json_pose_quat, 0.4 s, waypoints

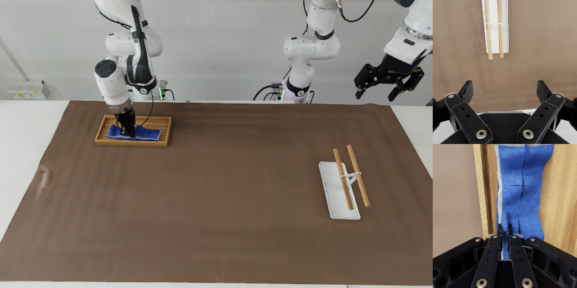R 378 -393 29, 1 0 -100, -100 6 -1, 9. L 523 413 383, -2 -1 -100, -8 -100 1, 89. Camera 1057 -42 879, -59 1 -80, 0 100 1
{"right": {"position": [0.378, -0.393, 0.029], "rotation": [0.003, -0.684, 0.729, -0.002], "gripper": 0.009}, "left": {"position": [0.523, 0.413, 0.383], "rotation": [0.006, 0.999, -0.041, -0.009], "gripper": 0.089}}

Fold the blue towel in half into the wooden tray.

{"right": {"position": [0.380, -0.391, 0.031], "rotation": [0.005, -0.682, 0.731, 0.000], "gripper": 0.000}}
